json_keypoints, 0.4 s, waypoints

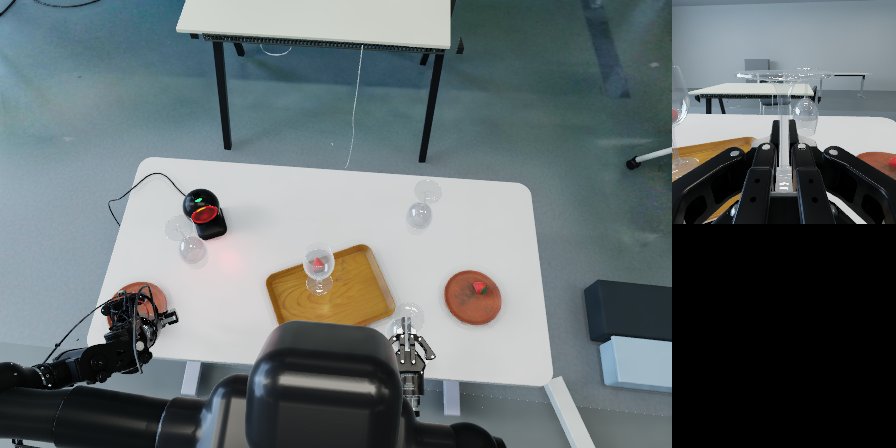R 302 -184 142, 99 8 14, 8 -100 0, 10. L 261 417 105, 45 18 -88, 43 -90 4, 62. Camera -41 -29 1293, 45 3 -89, 10 -100 2
{"right": {"points": [183.8, -193.5, 125.8, 301.2, -169.2, 142.2, 303.5, -199.3, 142.3]}, "left": {"points": [208.0, 396.0, 210.4, 279.2, 380.3, 106.6, 243.7, 454.2, 103.6]}}

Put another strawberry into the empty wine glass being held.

{"right": {"points": [184.1, -192.6, 131.5, 301.9, -173.8, 148.2, 303.4, -193.8, 148.1]}, "left": {"points": [207.9, 430.3, 211.2, 274.7, 425.5, 103.5, 227.2, 492.6, 102.5]}}
